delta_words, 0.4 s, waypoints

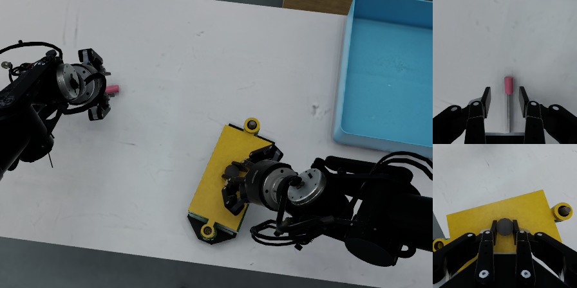R 31 865 173, -41 86 31, 62 1 79, 27. L -231 957 380, 13 92 36, 13 34 -93, 43. Camera 1019, 0 97 25, 100 0 0

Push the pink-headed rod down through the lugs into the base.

R right 9 up 28 near 4 open 13 L right 1 down 30 away 7 tipaway 1 ccw 3 tipleft 7 close 13
